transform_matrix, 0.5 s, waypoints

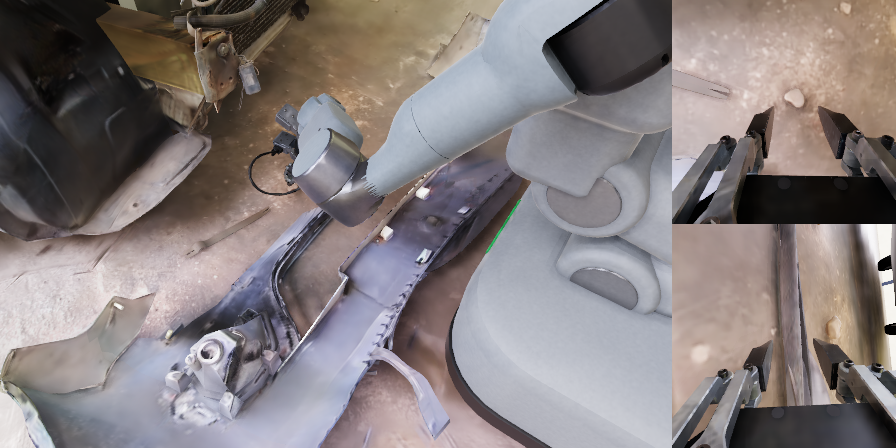R 385 -282 43, 75 36 -55, 61 -4 79, 43. L 558 7 65, 42 -14 -90, 2 -99 16, 45. Camera -46 689 954, 37 -53 -76, -82 -57 0
right matrix: -0.259 0.607 0.752 0.385 0.933 -0.044 0.357 -0.282 0.249 0.794 -0.555 0.043; gripper: 0.043
left matrix: 0.908 0.017 0.419 0.558 0.084 -0.986 -0.142 0.007 0.411 0.164 -0.897 0.065; gripper: 0.045

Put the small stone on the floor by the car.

right matrix: -0.264 0.603 0.753 0.372 0.932 -0.042 0.361 -0.287 0.249 0.797 -0.550 0.072
left matrix: 0.909 0.020 0.417 0.530 0.085 -0.987 -0.138 0.015 0.408 0.161 -0.899 0.084; gripper: 0.046
